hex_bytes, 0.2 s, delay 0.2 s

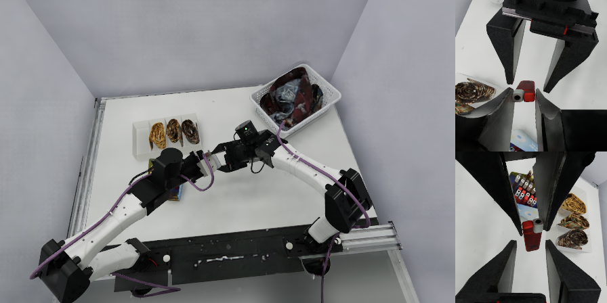R -57 803 409, -66 73 18, -26 -45 86, 41. L -79 767 387, 70 39 60, 47 39 -79, 23. Camera 987, -1 87 48, 100 2 0

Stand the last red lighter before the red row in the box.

86287A8937518DB5968C86FE77571A8F46965B4DFD
